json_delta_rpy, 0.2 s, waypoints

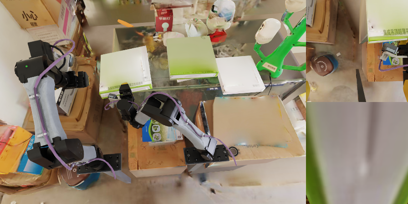R 379 112 77, 100 1 -4, 4 11 99, 48. L 274 303 296, 43 -3 -90, 0 -100 3, 93. Camera -168 -7 896, 47 -2 -88, -8 -100 -2

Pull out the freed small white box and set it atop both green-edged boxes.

{"right": {"position": {"x": 1.0, "y": -3.2, "z": 21.8}, "rotation": {"roll": 5.0, "pitch": -2.6, "yaw": -1.7}, "grip": 0.04}, "left": {"position": {"x": -0.1, "y": -0.1, "z": 0.1}}}
